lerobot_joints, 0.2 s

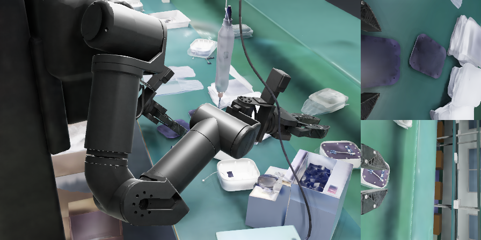R joints 22 -22 -7 -136 -34 34 -29, 477 -338 155, 93 -20 -30, -21 -98 0, 34. L joints 10 27 -46 -132 53 35 72, 309 58 10, 69 2 -72, 2 -100 0, 98. Camera -357 -933 754, 48 71 -51, 83 -56 0
{"right_j1.pos": 22.3, "right_j2.pos": -22.4, "right_j3.pos": -7.0, "right_j4.pos": -135.7, "right_j5.pos": -33.8, "right_j6.pos": 33.6, "right_j7.pos": -28.6, "right_grip.pos": 32, "left_j1.pos": 10.0, "left_j2.pos": 27.5, "left_j3.pos": -45.6, "left_j4.pos": -132.4, "left_j5.pos": 52.7, "left_j6.pos": 35.0, "left_j7.pos": 72.4, "left_grip.pos": 91}

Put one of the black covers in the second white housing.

{"right_j1.pos": 22.3, "right_j2.pos": -22.4, "right_j3.pos": -7.0, "right_j4.pos": -135.7, "right_j5.pos": -33.8, "right_j6.pos": 33.6, "right_j7.pos": -28.6, "right_grip.pos": 31, "left_j1.pos": 10.5, "left_j2.pos": 27.4, "left_j3.pos": -45.4, "left_j4.pos": -131.8, "left_j5.pos": 52.0, "left_j6.pos": 34.8, "left_j7.pos": 71.7, "left_grip.pos": 64}
